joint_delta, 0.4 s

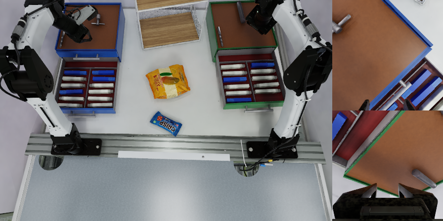R joints 13 121 119 -66 20 53, 489 -346 195, 41 -25 -88, 67 74 10, 37. L joints 3 110 100 -62 17 45, 437 372 187, 32 -26 -91, -70 -71 -4, 37. Camera -162 28 898, 35 1 -94, 1 -100 0

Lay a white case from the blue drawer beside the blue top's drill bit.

R506462460405527658501 L509427373501533654501
